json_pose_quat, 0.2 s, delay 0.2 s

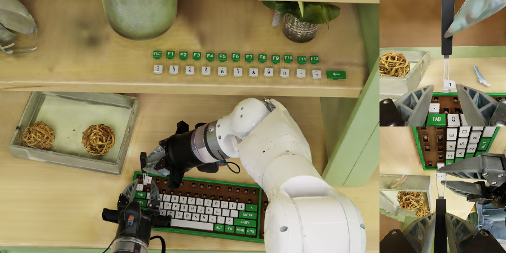R 571 58 147, 10 72 -68, -99 13 0, 15. L 559 65 62, 98 -12 -18, -12 -99 1, 31. Camera 9 -17 1196, 53 -1 -85, 0 -100 2
{"right": {"position": [0.571, 0.058, 0.147], "rotation": [0.300, -0.603, 0.691, 0.263], "gripper": 0.015}, "left": {"position": [0.559, 0.065, 0.062], "rotation": [0.041, 0.768, -0.045, 0.637], "gripper": 0.031}}

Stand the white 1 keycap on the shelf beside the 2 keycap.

{"right": {"rotation": [0.300, -0.603, 0.690, 0.263], "gripper": 0.000}, "left": {"position": [0.560, 0.065, 0.066], "rotation": [0.042, 0.765, -0.044, 0.641], "gripper": 0.032}}
